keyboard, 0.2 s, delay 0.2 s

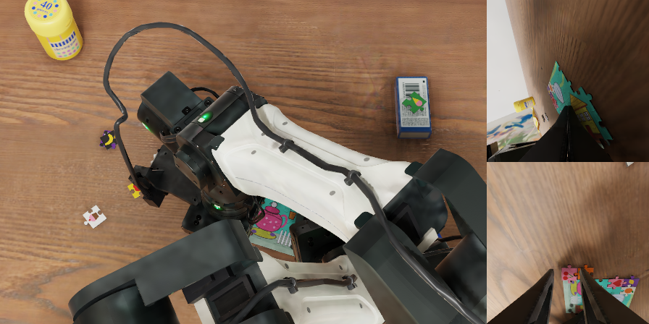R -61 825 283, -7 100 1, 39 2 92, 30. L 29 838 289, -28 58 77, 16 82 -55, 0. Camera 850, -5 92 40, 100 5 0

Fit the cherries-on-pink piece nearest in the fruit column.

R> a1 f1
